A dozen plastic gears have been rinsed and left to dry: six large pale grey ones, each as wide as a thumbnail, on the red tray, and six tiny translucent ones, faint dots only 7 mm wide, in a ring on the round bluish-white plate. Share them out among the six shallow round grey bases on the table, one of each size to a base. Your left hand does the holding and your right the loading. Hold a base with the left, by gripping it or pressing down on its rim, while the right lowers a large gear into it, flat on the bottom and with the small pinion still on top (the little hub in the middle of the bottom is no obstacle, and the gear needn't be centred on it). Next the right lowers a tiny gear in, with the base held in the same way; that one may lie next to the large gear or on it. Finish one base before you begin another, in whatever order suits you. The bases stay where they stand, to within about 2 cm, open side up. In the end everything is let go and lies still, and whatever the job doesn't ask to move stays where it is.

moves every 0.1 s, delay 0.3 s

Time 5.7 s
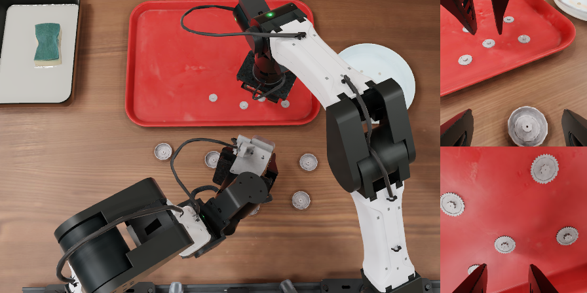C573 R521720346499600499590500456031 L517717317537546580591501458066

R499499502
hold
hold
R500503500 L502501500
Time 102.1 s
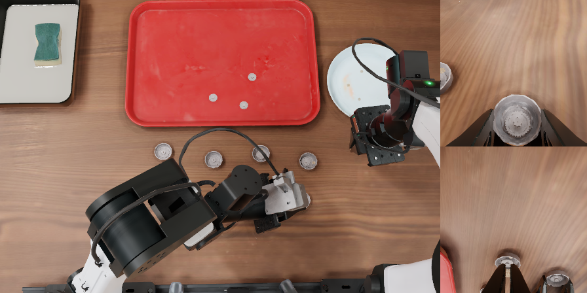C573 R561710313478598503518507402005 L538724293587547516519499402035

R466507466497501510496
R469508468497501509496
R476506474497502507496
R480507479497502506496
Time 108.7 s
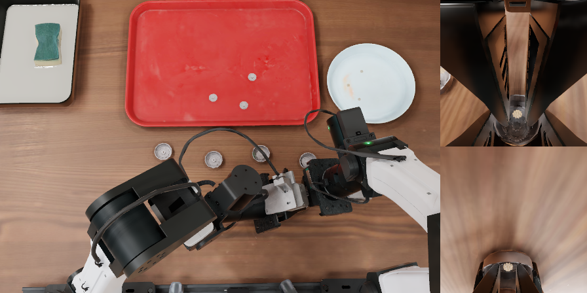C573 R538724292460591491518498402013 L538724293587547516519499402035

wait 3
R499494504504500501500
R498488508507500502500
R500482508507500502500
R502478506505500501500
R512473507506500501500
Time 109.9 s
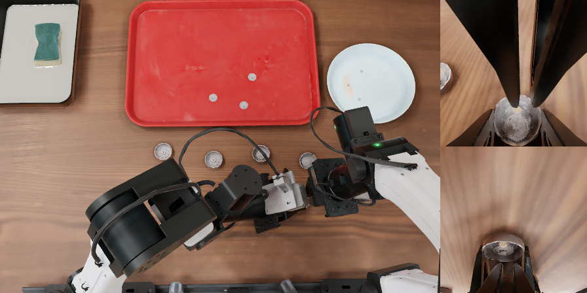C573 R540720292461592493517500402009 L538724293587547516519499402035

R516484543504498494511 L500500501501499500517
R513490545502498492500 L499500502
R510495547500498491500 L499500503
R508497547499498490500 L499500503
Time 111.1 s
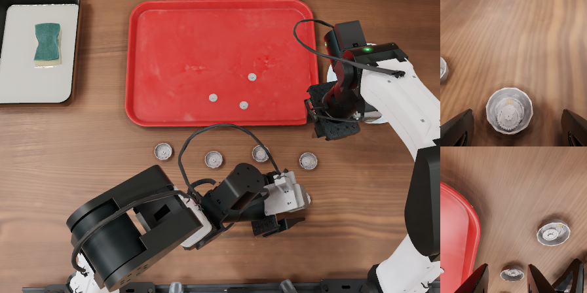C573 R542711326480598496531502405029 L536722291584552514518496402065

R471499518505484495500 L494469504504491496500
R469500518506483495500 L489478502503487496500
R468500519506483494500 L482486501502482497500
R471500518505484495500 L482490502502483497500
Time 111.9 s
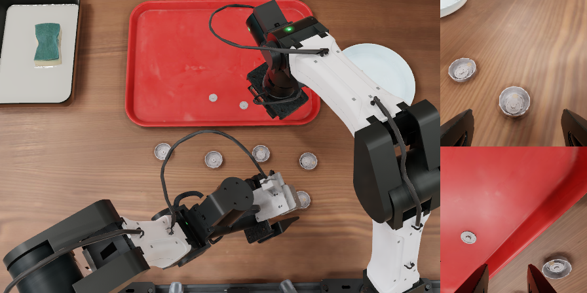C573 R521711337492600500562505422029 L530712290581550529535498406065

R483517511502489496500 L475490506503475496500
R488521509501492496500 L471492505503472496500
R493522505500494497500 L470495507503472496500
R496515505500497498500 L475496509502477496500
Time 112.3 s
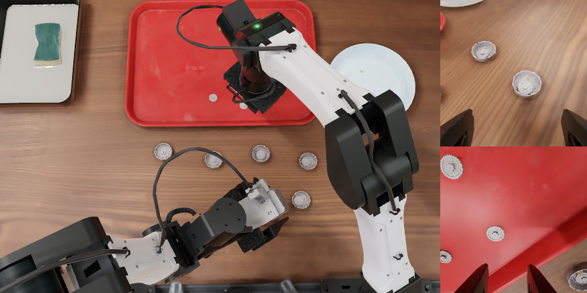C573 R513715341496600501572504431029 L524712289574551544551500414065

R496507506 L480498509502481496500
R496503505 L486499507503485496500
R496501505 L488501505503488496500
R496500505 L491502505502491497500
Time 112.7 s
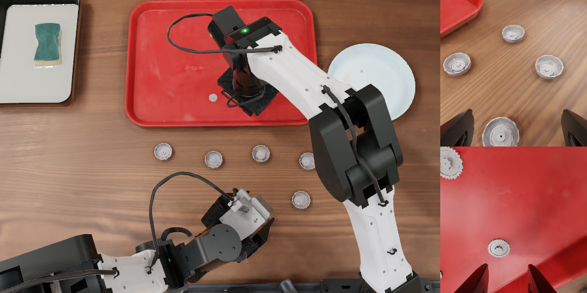C573 R511721341500600499576500434029 L516713288563550559568502427065

R496500505 L493503504501493498500
R496500505 L497502503501495498500
R496500505 L498504502502497498500
R496500505 L498504502502497498500
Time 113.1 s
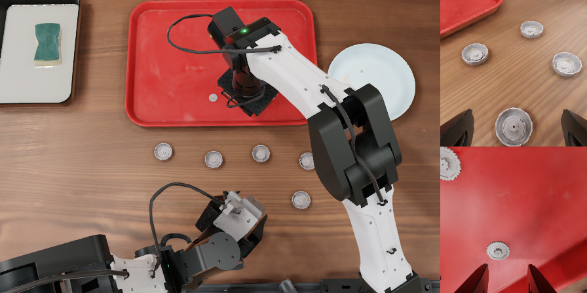C573 R512722341500600499576499434029 L513715289558549565574502433065

R496501504 L497506501501498499500
R497502502 L497503501
R498501500 L499499501501498498500
L499497501502498498500
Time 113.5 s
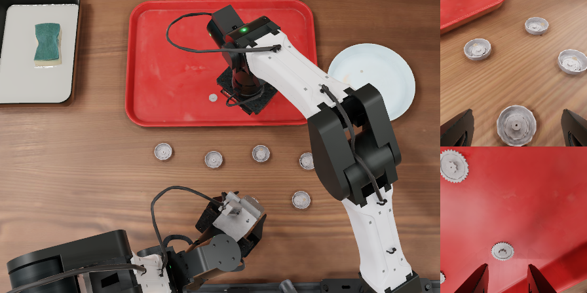C573 R511722342500600500576500435029 L512717289556548567576501435065

L500496502502498497500
L500496502502499498500
L499496501
L499496501
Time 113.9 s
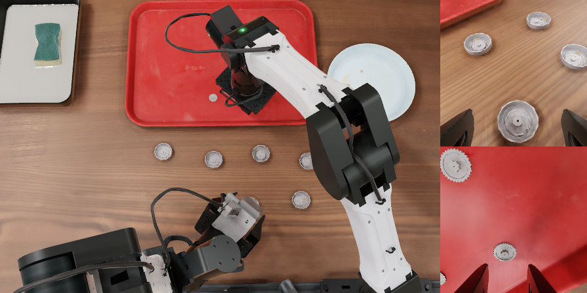C573 R511722342500600500576500435029 L512718289556549567577501436065

L499496501
L499496501
L499496502
L499496502
L500496502
L500495501
L500496501
L500495502
L500496502
L500496502
L500496502
L500496501
L500496501
L500496502
L500496502
L500496502
L500496502
L500496502
L500497501
L499498501
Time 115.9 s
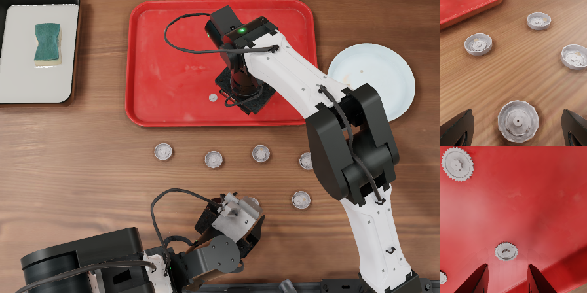C573 R510722342500600500576500435029 L512718289556548568577501436065

hold
hold
hold
L501498500
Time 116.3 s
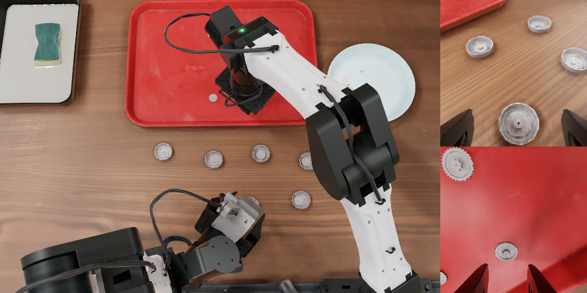C573 R510722342500600500576500435029 L512718289556547568577501436065

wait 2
R501503500 L501499501
R502506500 L502501501
R503508499499500498500 L503502502
R505511497498500497500 L502505501
R505513496497500497500 L502505501
R504513496497500498500 L502503500
R504511496497500498500 L502502500
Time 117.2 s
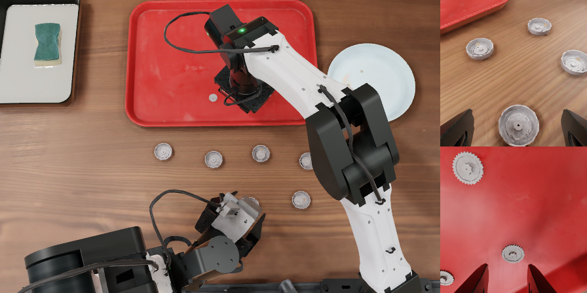C573 R510722343499600502576502436029 L512718290556546569577501437065

R504510496 L502501500
R503510496 L502501501
R504510496497500498500 L502501501
R504511494497500498500 L502501500
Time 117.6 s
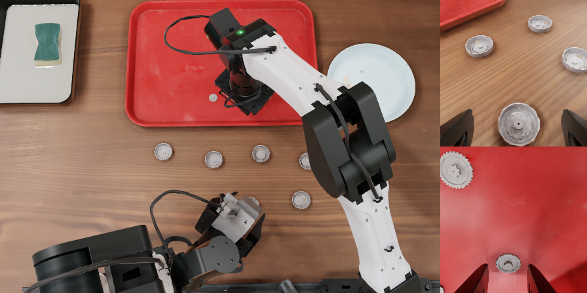C573 R511725343501600500577500436029 L512719290556547569577501437065

R505512494497500498500 L503500500
R500500500500500500500 L500500500
hold
hold
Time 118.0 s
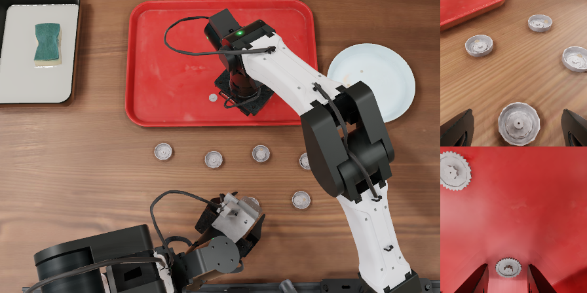C573 R510725343501600500577499436029 L512719290556547569577501436065

hold
R500501500 L501503500
R501502499 L502506501
R500502499499500500483 L501510500
R501502499499500500483 L500511500
R501502499499500500491 L501509500
R501502499 L500509500
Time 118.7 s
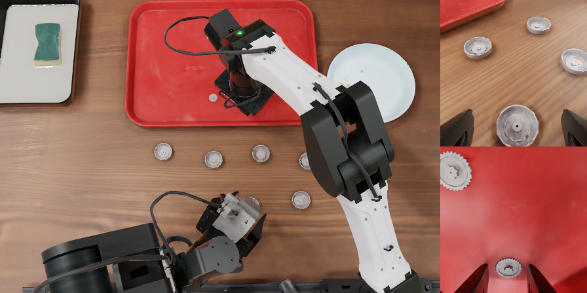C573 R510725343501600500577499436029 L513719290556545569577501436065

R501502499 L500509500
R501502499 L500508500
R499488502502500501506 L500508500
R496473505506500504500 L500507500
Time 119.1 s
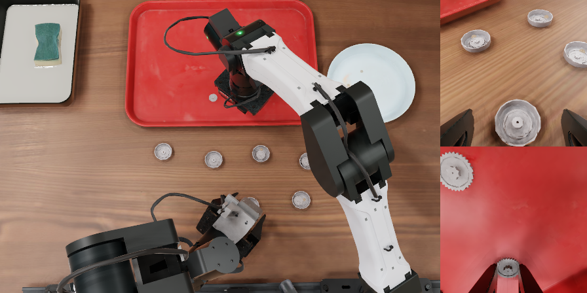C573 R510725343501600501577500436017 L513722290556546569577501436065

R496471506506500504500 L500505500
R499460497506500505500 L500504500
R502452488505500507500 L501502500
R503456484503500506500 L501502500
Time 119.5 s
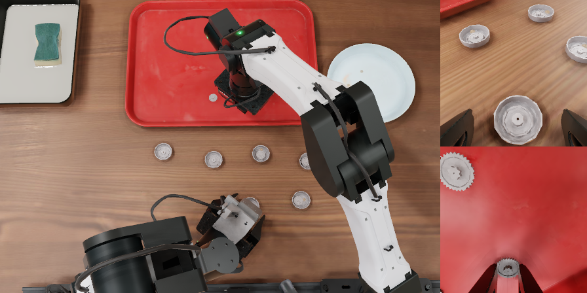C573 R510725343501600501577500436017 L512723290556546569577501436065

R505468472499500507500 L501502500
R507482460494499507500 L501502500
R509487450491499508500 L501502500
R506487450491499509500 L501502500
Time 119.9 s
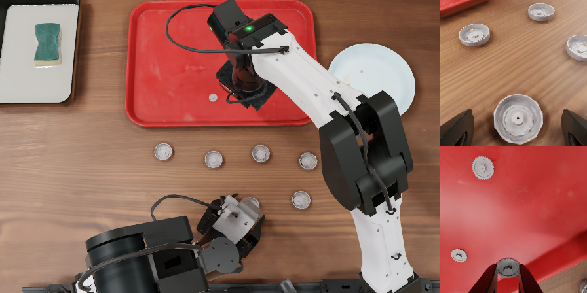C573 R510714343496600508577508436017 L512724290556546569577501436065

R505487450492499510500 L501502500
R504490450491499511500
R504493449490499511500
R503495448490499510500
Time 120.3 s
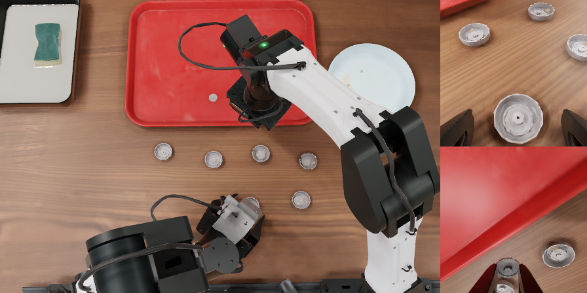C573 R514712331493600500577506436017 L512724290556546569577501436065

R503496448490499510500
R501500448490499510500
R499503451491500509500
R498505455491500508500
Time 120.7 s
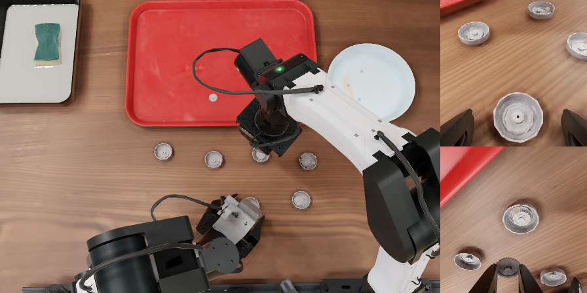C573 R517711314485598490577505436017 L512724290556547568577501436065

R498502464492501506500
R497504471494502505500
R496505476495502504500
R497506477495502503500
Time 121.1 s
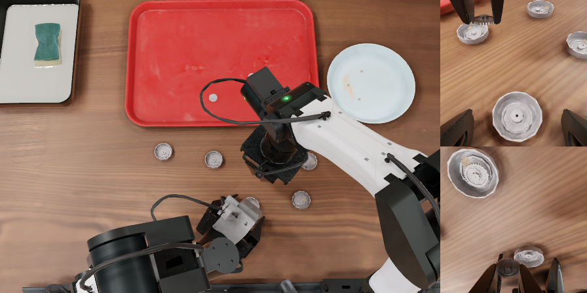C573 R517714301479596482578505438017 L512724289556547568577501436065

R498504480495502502500
R498504483496503502500
R498504485496503502500
R498505485496503501500
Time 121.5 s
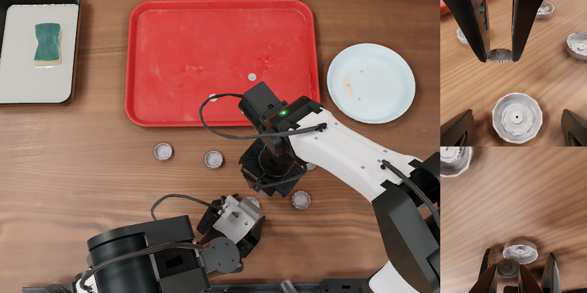C573 R516717296477595478578505438017 L513724290556547568577501436065

R498505485496502501500
R499507485495502500500
R501506486495503500500
R502505487495503500500 L500500500500500499465
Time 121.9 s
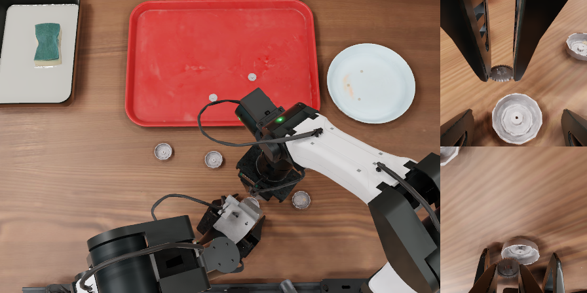C573 R514718294477595478578505438017 L513724290556547568577501436065

R503505488495502500500 L500500500500500499465
R503504488495502500500 L500500500500500500483
R503504489495502500500
R503504489495502500500
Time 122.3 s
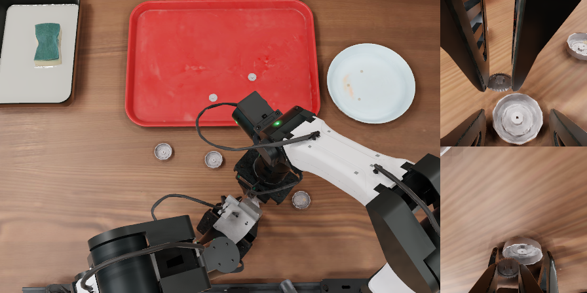C573 R513719294476595478578505437017 L513724290556547568577501436041

R503504489495502500500
R503504489495502500500 L499500499500500500506
R503504489496502500500
R503503491496502500500
R501502494
R500501496
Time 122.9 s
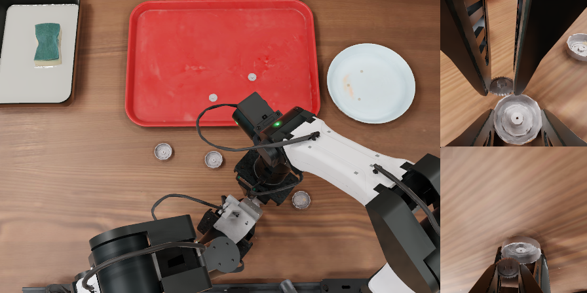C573 R513719293476594477578504437017 L513724290556546568577501436035

R501501496
R501501496
R501501497
R501501497
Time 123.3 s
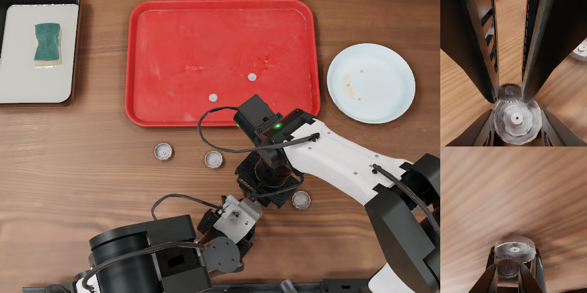C573 R514719292476594476577503436017 L513724290556546568577501436035

R501501497
R501501497
R501501497
R501501497
R501501497
R501500498
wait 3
R498501500
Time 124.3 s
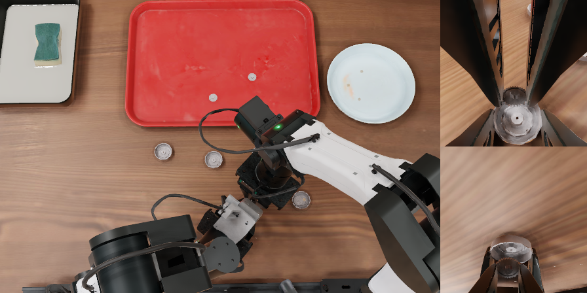C573 R514720291476594475577503436017 L513724290556546568577501436035

R496502500499500501500
R496504499497500501500
R496505497496500501500
R496505498496500501500
R496505499497500501500
R496505500
R496505501498500501500
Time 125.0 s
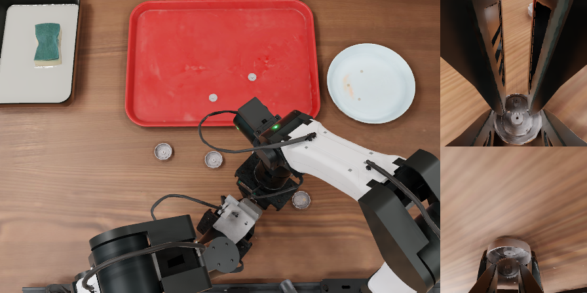C573 R513721290475593472576501435017 L513724290556546568577501436035

R497505501
R497505501
R498504501499500500500
R499504500
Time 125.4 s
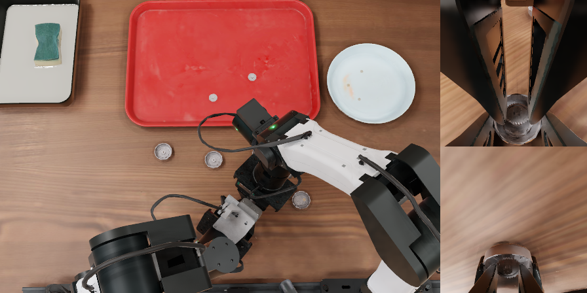C573 R513723289475592469576499435017 L513724290556546569577501436035

R500506500498500499500
R500500500500500500500
hold
hold
